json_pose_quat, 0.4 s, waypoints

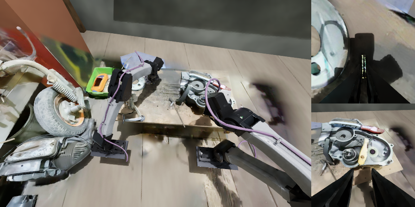R 220 -264 178, 69 -20 -70, -26 -96 1, 39. L 508 116 15, 37 21 -90, 51 -86 1, 10. Camera -81 -17 720, 48 9 -87, 9 -99 -5
{"right": {"position": [0.220, -0.264, 0.178], "rotation": [0.057, 0.913, -0.120, 0.386], "gripper": 0.039}, "left": {"position": [0.508, 0.116, 0.015], "rotation": [0.055, -0.940, -0.261, -0.212], "gripper": 0.010}}

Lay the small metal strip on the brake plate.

{"right": {"gripper": 0.038}, "left": {"position": [0.505, 0.125, 0.055], "rotation": [0.058, -0.943, -0.258, -0.201], "gripper": 0.000}}
